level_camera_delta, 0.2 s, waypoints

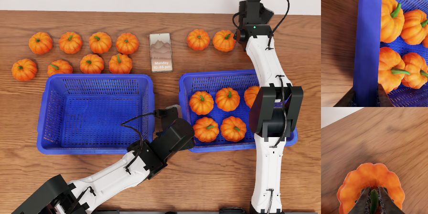R 347 831 581, 45 73 51, 81 -11 -57, 5. L 85 804 223, 46 72 53, 82 -57 6, 17. Camera 896, 1 94 35, 100 -1 0

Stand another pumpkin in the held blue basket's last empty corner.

R499411457504511502495 L500502498499500501483
